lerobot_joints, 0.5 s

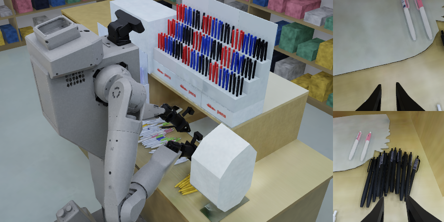R joints 34 -30 13 127 -32 -22 -33, 388 -230 105, 86 -5 -50, -6 -100 0, 27. L joints 2 19 -43 -113 52 49 -52, 465 -26 91, 64 -18 -75, -27 -96 0, 18. Camera -575 -1241 1306, 49 66 -56, 81 -59 0
{"right_j1.pos": 33.8, "right_j2.pos": -30.3, "right_j3.pos": 13.4, "right_j4.pos": 127.4, "right_j5.pos": -32.3, "right_j6.pos": -21.6, "right_j7.pos": -33.3, "right_grip.pos": 30, "left_j1.pos": 2.1, "left_j2.pos": 19.2, "left_j3.pos": -43.4, "left_j4.pos": -113.3, "left_j5.pos": 52.2, "left_j6.pos": 48.8, "left_j7.pos": -51.9, "left_grip.pos": 20}

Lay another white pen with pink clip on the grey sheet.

{"right_j1.pos": 33.8, "right_j2.pos": -30.3, "right_j3.pos": 13.4, "right_j4.pos": 127.4, "right_j5.pos": -32.3, "right_j6.pos": -21.6, "right_j7.pos": -33.3, "right_grip.pos": 30, "left_j1.pos": -7.9, "left_j2.pos": 30.5, "left_j3.pos": -44.5, "left_j4.pos": -121.1, "left_j5.pos": 49.6, "left_j6.pos": 42.1, "left_j7.pos": -47.9, "left_grip.pos": 20}
